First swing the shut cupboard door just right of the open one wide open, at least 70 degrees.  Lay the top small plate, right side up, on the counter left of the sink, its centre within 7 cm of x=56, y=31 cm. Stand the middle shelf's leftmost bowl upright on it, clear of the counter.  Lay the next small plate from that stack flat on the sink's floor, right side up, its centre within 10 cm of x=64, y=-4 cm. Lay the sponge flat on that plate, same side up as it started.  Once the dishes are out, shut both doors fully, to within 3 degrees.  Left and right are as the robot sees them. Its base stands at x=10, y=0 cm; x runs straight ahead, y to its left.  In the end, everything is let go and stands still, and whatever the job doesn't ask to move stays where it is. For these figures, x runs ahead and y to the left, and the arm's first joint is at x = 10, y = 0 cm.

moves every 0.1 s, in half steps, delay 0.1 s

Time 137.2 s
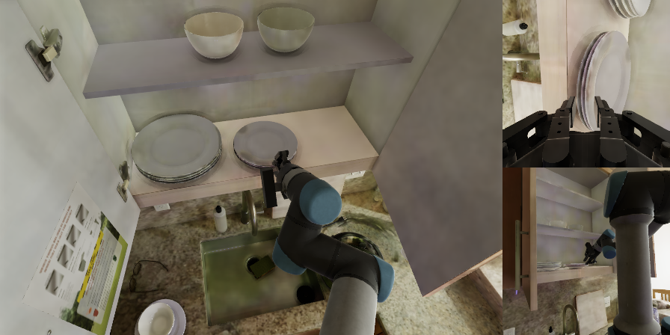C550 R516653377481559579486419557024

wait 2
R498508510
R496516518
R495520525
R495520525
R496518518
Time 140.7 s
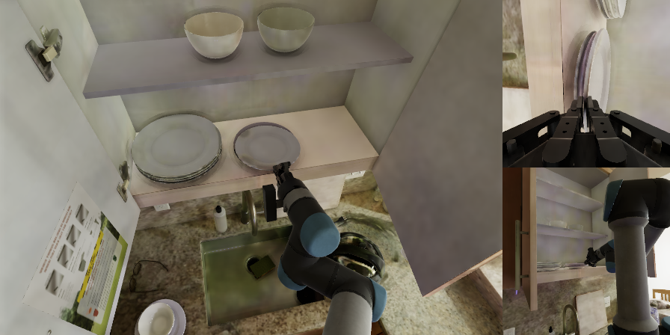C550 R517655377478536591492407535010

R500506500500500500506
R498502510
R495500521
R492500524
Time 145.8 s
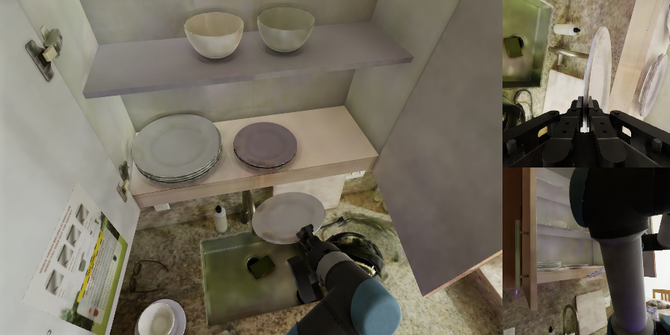C550 R530668330477566572464426556004

R452718543483444506496
R431726527486442507496
R412724509488442508496
R398716490489444510496
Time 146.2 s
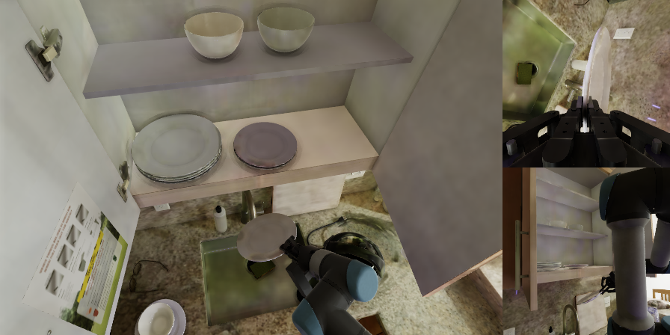C550 R521707337452571552448429548004

R392700470491448514496
R393678458493452513496
R400652450496458513496
R411622449497464511496
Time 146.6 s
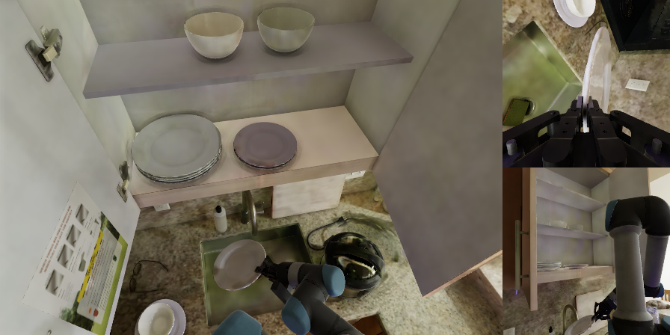C550 R502743332434568530440427533004

R431590454498474510496
R456554471498484505496
R479524486499494503496
R494506496
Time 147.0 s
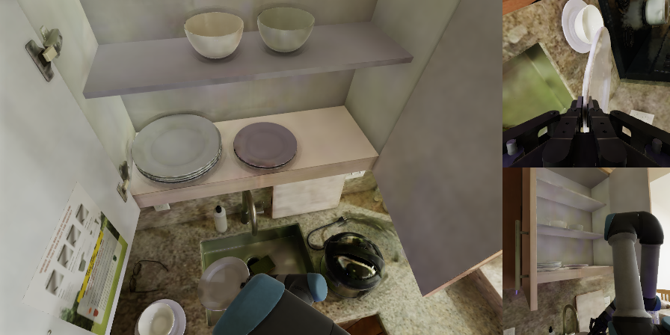C550 R491758325426565519440424525004

hold
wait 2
R502504504500498500496
R509518518500494500496
R519542537500490500496
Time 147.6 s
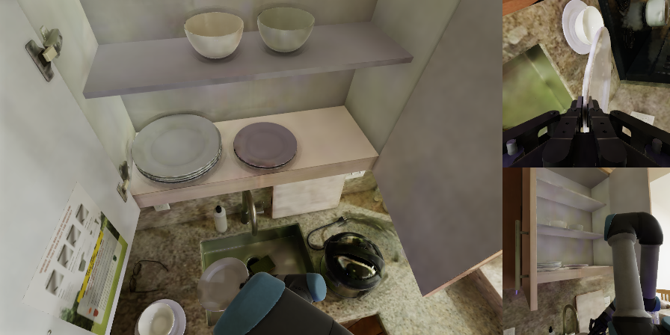C550 R492759326426565518439424524004

R529568557501484502496
R534594570503480501496
R535618577504476503496
R530644577504474503496
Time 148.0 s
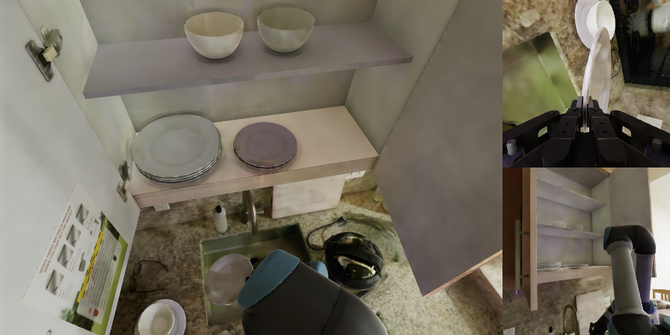C550 R497771336424564512438424518004

R524666573504472503496
R514682562505472504496
R504692547503472505496
R496694531503472505496
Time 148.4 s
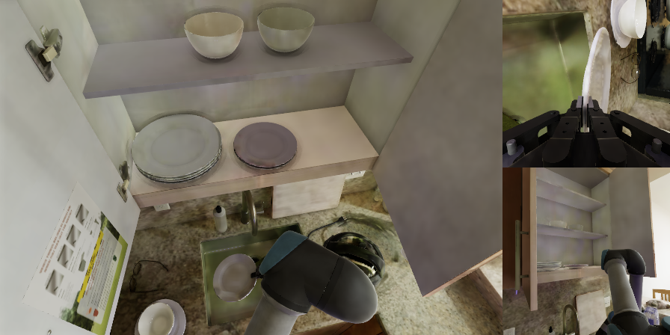C550 R501806350421562499438422503004

R487688518503474505496
R482670505503478505496
R479644495503482505496
R481610489502486504496
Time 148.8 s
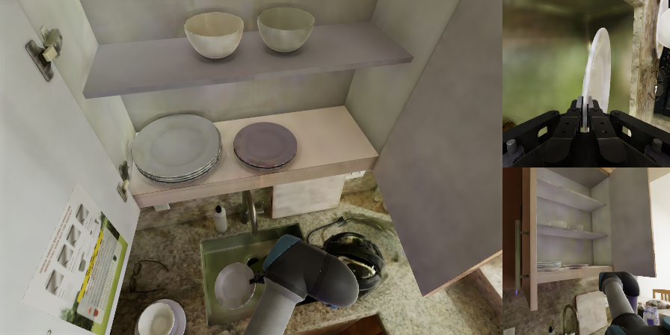C550 R499834353421560490440420494004

R484570490502490504496
R492532493
R496510497
hold
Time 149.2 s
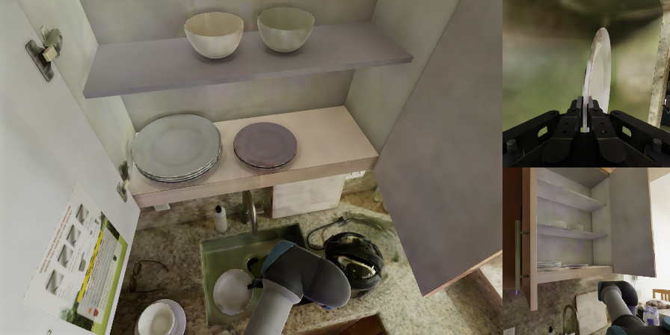C550 R497846351420559486442419490004

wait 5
R499508498
R499516498
R500522500
R501522502
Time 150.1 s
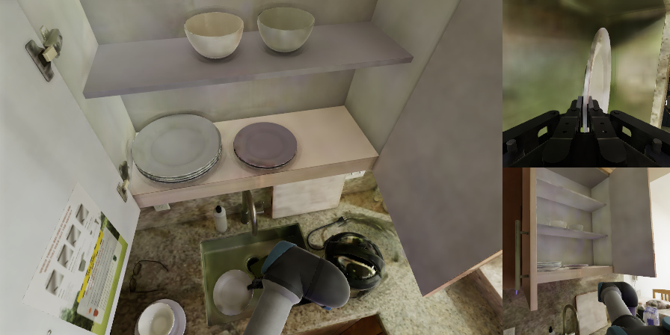C550 R497848351420558486442419490004

R501522502
R500522500
R500516500500500500523
R498508501500500500523
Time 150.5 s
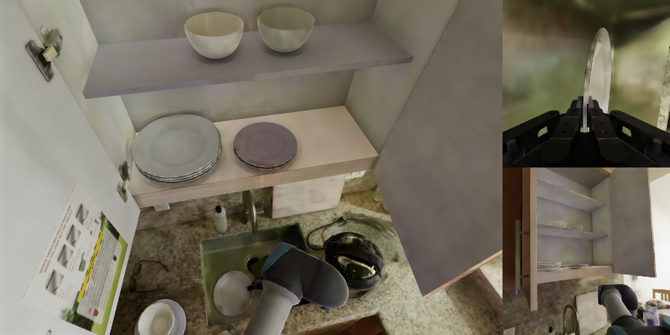C550 R497852351420558486442419490004

R498506501503500492523
R497508499503500485512
R500514500503500480500
R502516504503500480500
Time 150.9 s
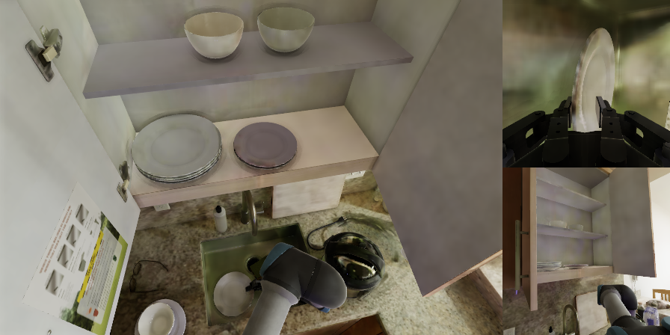C550 R497854351424563486438422489027

R505518504503500480500
R505520502503500480500
R508522503504500482500
R508522503504500482500
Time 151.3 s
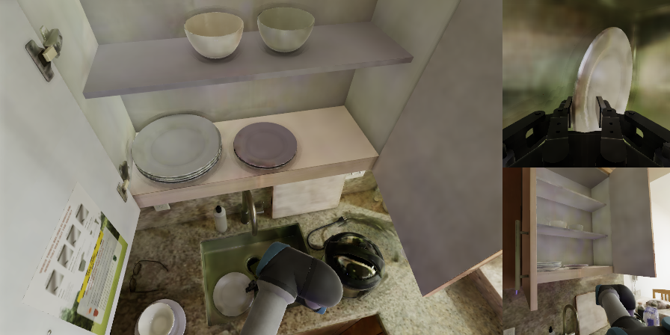C550 R497857351432572488429431488027

R515514503503500487500
R520506503
R527500504
R528498506
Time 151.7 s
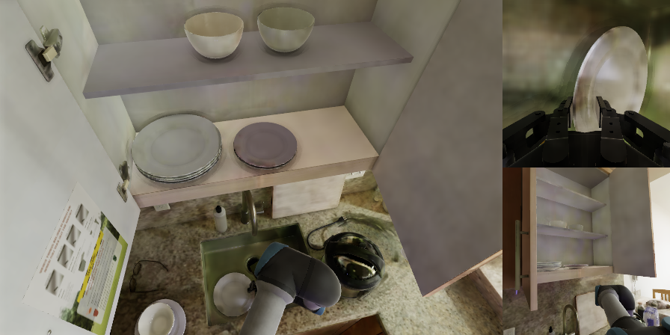C550 R500860352437577488425436486027

R530492505
R530486505
R532466506500500500518
R536450509500500500518
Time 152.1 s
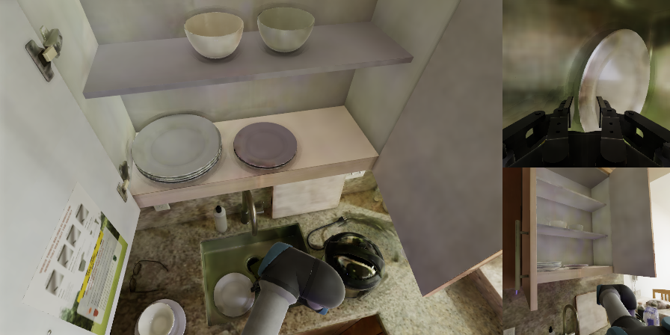C550 R504859352437576488425436487028

R539438509500500500534
R539438509502502499522
R526458507502502499517
R514480506502500499506
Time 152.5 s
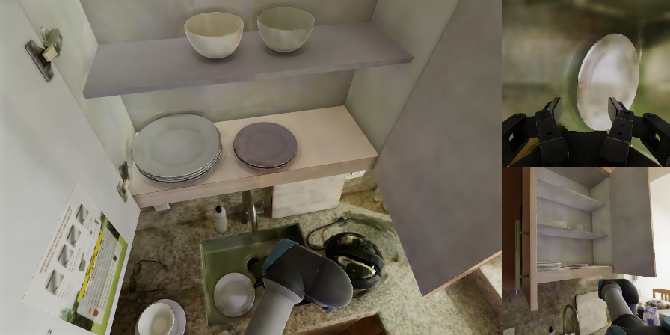C550 R510849353436576488425435487059

R506496504
R505496502
R503496501
R504496503
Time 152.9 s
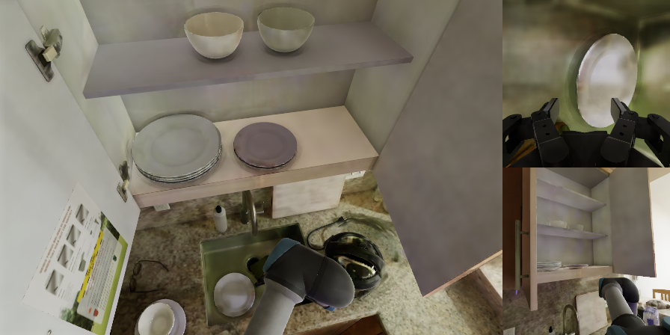C550 R511848353437576488425435486062

R504498503
R504498503
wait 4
R501500502499502498500
R502502504496504497500
R502502508493508495500
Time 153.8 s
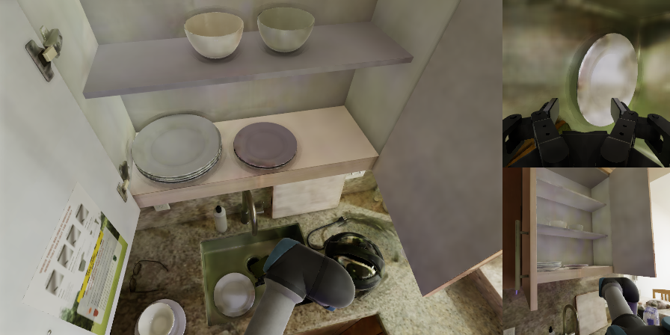C550 R511848354437577489424436487062

R502504512486512491500
R501508515483516489500
R504508521481518485500
R502510521479522481500
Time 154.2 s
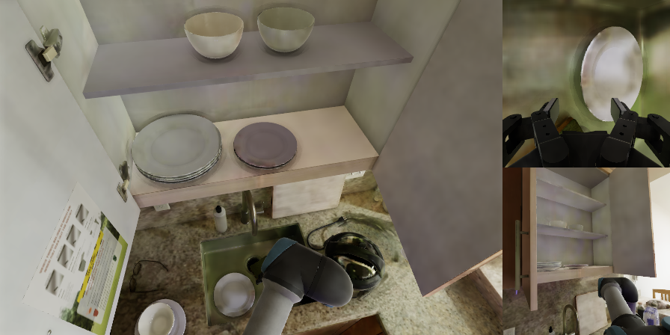C550 R513848357441580487420440498062

R501510524477526478500
R501512529476530476500
R501510533476532476500
R500510536478534475500
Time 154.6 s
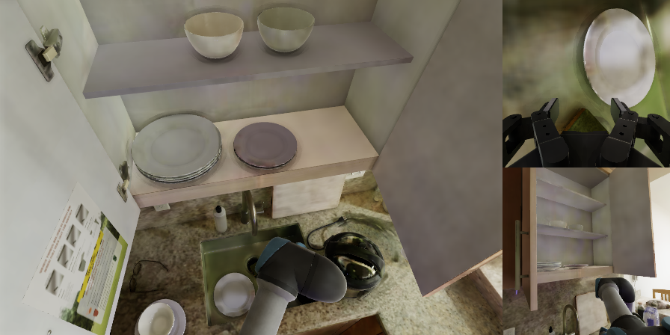C550 R514849362450585485414453520062

R500508536480538474500
R500508536480538474500
R499506537482540473500
R497506538484540474500
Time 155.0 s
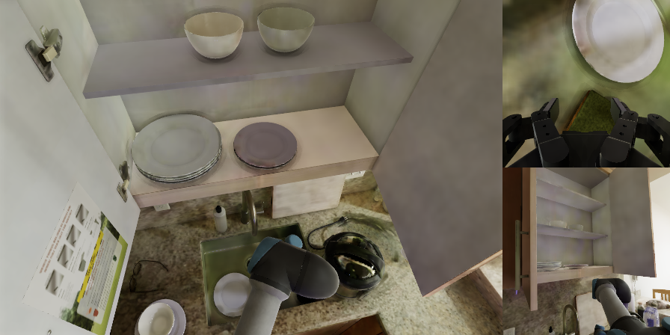C550 R515849369460590485415470543062

R500500500500500500500
R500500500500500500500
R497504472505480513500
R496506500
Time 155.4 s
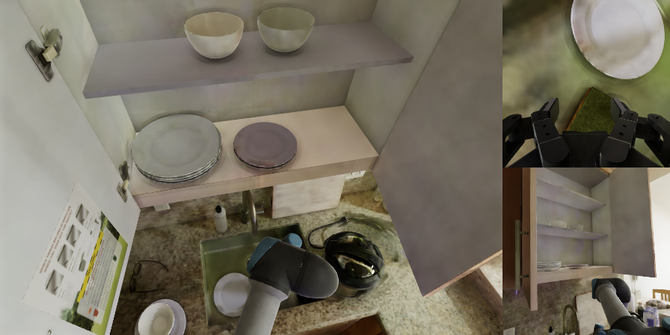C550 R516849370461591485416472546062

R495506496
R495506496
R495508496
R494510496
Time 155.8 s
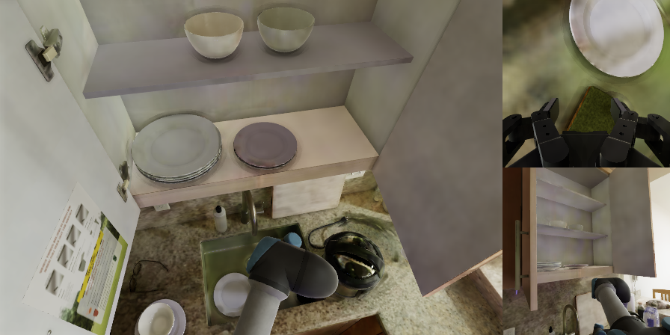C550 R516848370462591485416473547062

R495506496
R495512494
R495506496
R495506496
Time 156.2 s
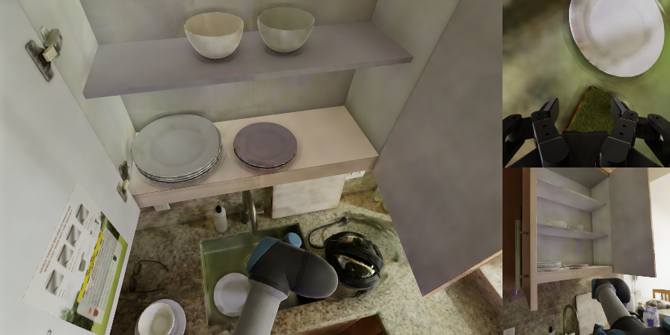C550 R516849370462591485416473547062

R487502500498508496500
R475496504498514492500
R472494507497518490500
R485496514498518488512
R498500521497522486512
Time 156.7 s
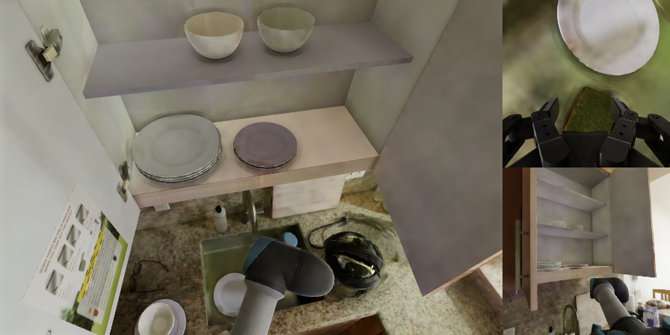C550 R513848371465593487419477554063

R502500521497520486512
R502500521496520488500
R500502518496518488500
R500504518496518488500
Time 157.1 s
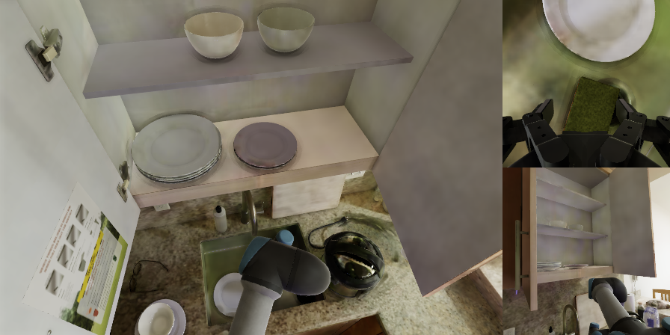C550 R514848375471595489425485565075

R500506513497514490500
R499506512498512492510
R498506510498512492510
R497506508498512492510
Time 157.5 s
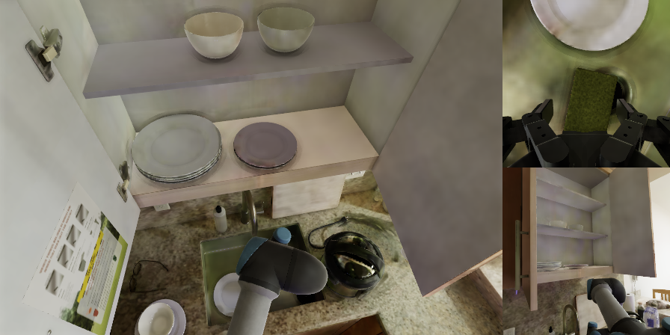C550 R515848378476597490431490572080

R499506507499510494500
R498506505497508495500
R498506505497508495500
R496506505498506496500
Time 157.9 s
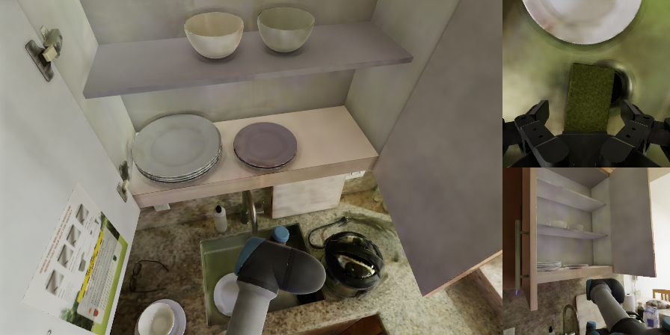C550 R515848380480598491436494577085

R496506502498506496500
R496506502498506496500
R496506502498506496500
R496506502498506496500
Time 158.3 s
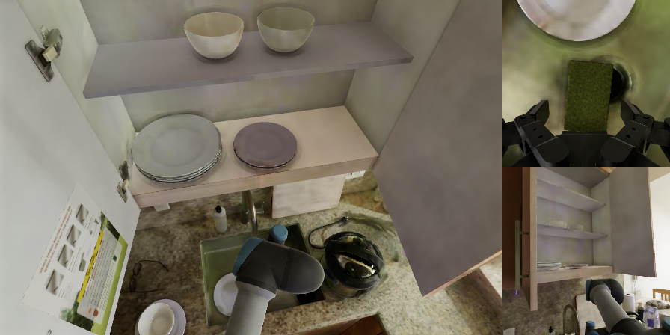C550 R516848381482598491439496579085

R496506502
R496508502498504496500
R496508500499504498500
R496506500498506496500
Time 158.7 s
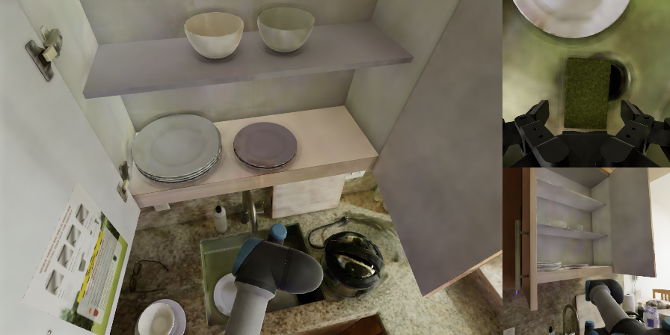C550 R516848382484598491441497581085

R496506500498506496500
R496506502498504496500
R496506502499504498500
R496506502499504498500
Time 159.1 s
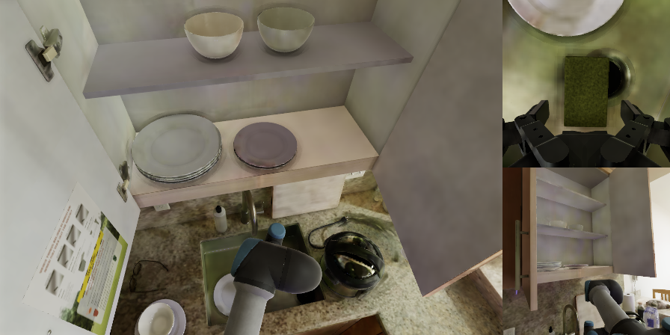C550 R516848383485599491444499583085

R496506500
R496506497
R495506496
R495506494
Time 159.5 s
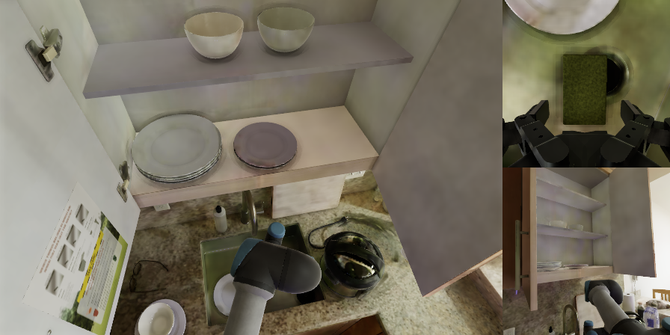C550 R516848384486599492445499584085

R495506496
R496504497
R499504498
hold
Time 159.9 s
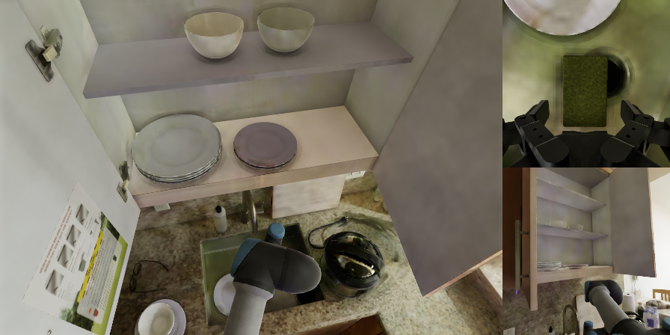C550 R516848384486599491445500584085

hold
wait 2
R497510499499502498500
R496522497
R496530497
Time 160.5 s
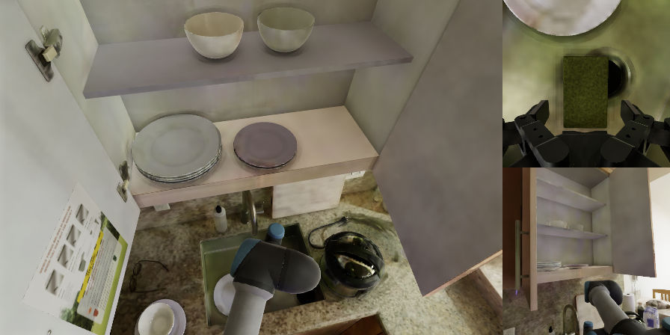C550 R515850383486599491445500584085

R497530499
R496528500
R496528500
R496528500
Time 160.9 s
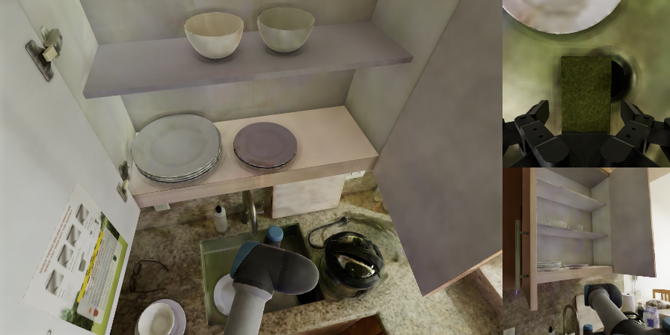C550 R515855383487599491446501584085

R496530500500502500500
R495530498
R495528498
R495528498
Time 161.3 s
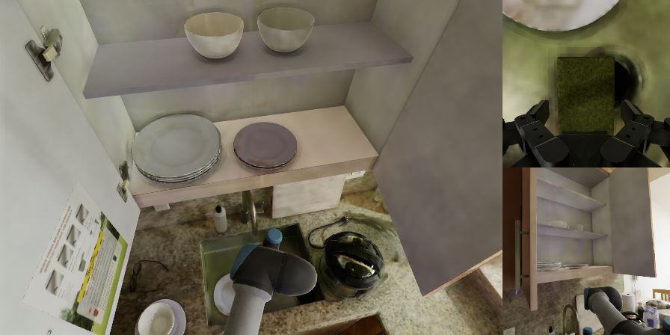C550 R514861382487599491446501584085

R496528500
R496524500
R496518502
R498508501501500502478
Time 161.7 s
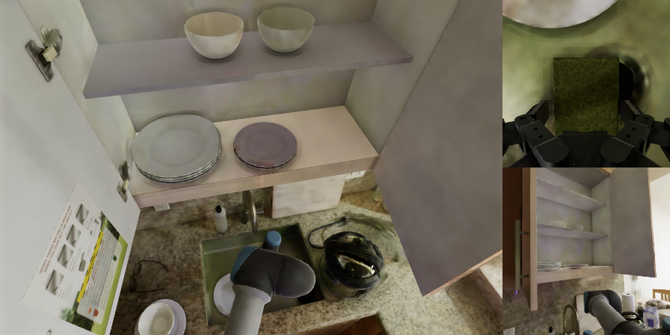C550 R514865382487599491446501584085

R498502501501500502478
R498498501500500500479
R501498502502500499494
R500494500
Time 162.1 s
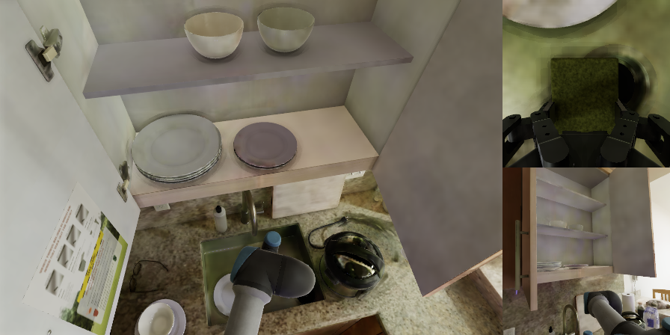C550 R513866382486599491446500584063

R502496504
R501494502
R502494504
R502494504
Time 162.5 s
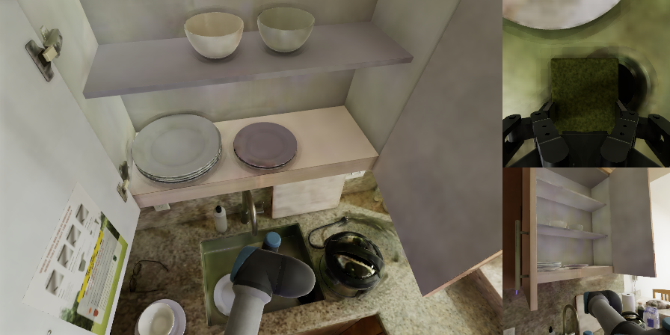C550 R513866381486599491446500584063

R502496504
R503494505
R501490502
R501484497
R500482496
R500480496
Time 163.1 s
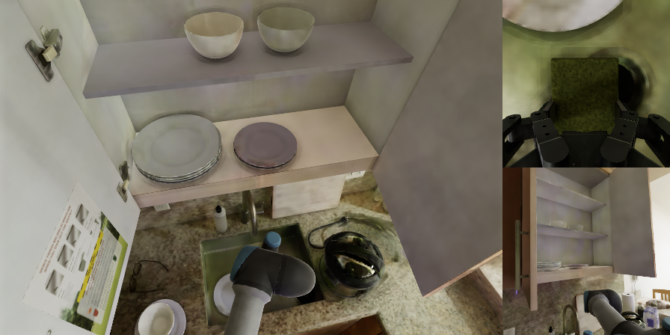C550 R513864381486599491446500584063

R500464473
R498448452
R497436437
R496436439
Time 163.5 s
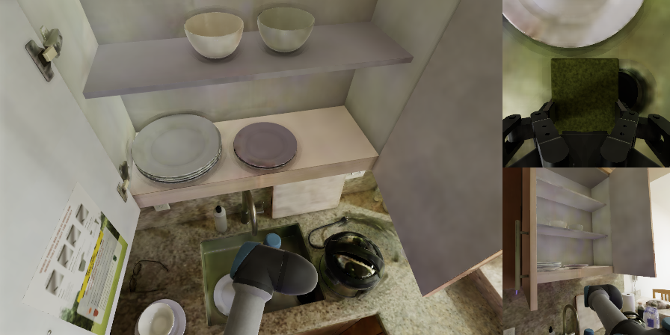C550 R512858375486599491446500584063

R499458462
R502480486
R505496504
R504498500
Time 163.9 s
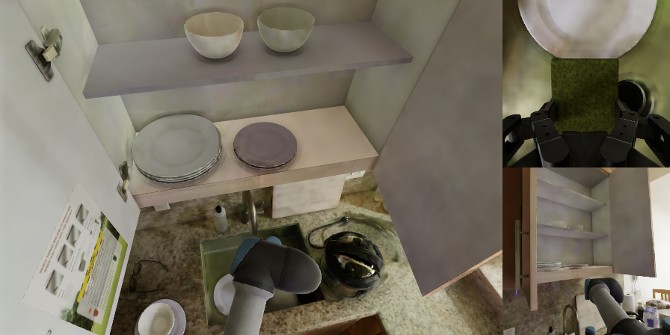C550 R512851369486599491446500584063

R504498500
R503498501
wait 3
R479504490500504500500
R426510466500510500500
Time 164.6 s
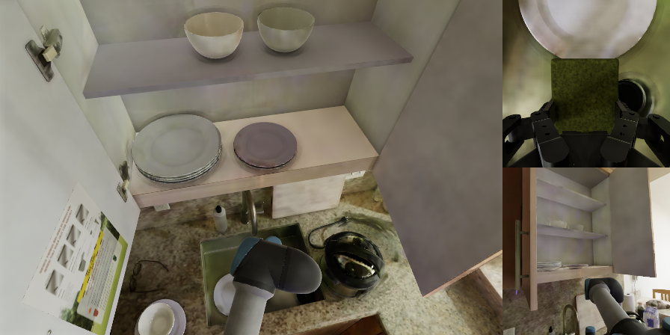C550 R512851369486599492447500584063

R363518431500520500500
R326520403500524500500
R336516396500524500500
R385510417498516501500
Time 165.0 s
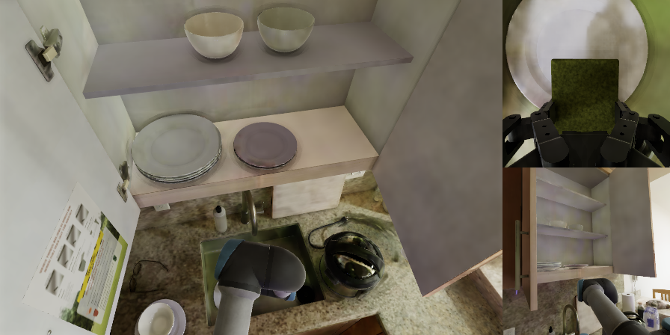C550 R489853357486599494457500590063

R445506454498508501500
R483506484
R495504496
R495504496
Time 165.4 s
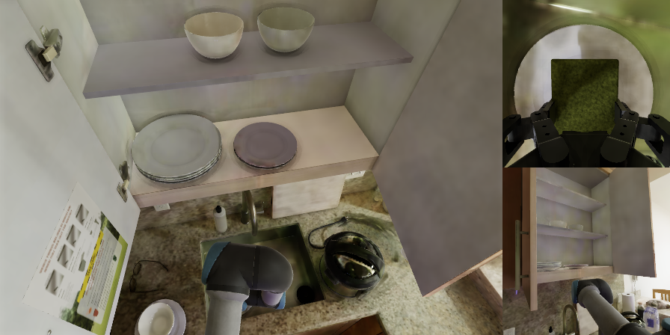C550 R479854349485599494462500592063

R495504494
R495504496
R497504495
R498502496
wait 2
